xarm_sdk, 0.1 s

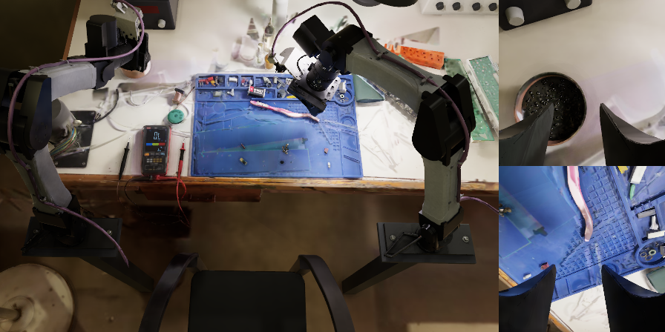R 319 -160 98, 12 21 -97, 88 -47 1, 47. L 485 312 76, 80 -26 -54, -32 -95 -1, 47. Camera -251 6 1006, 40 0 -92, 2 -100 1
right.set_servo_cartesian([318.9, -160.4, 97.6, 179.6, -13.8, 61.9])
right.set_gripper_position(459)
left.set_servo_cartesian([485.1, 311.7, 76.1, -178.5, -57.1, -20.1])
left.set_gripper_position(462)

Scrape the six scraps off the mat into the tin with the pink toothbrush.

right.set_servo_cartesian([334.4, -117.9, 89.3, 180.0, -14.7, 68.5])
right.set_gripper_position(451)
left.set_servo_cartesian([484.3, 304.1, 73.3, -180.3, -57.2, -19.5])
left.set_gripper_position(459)
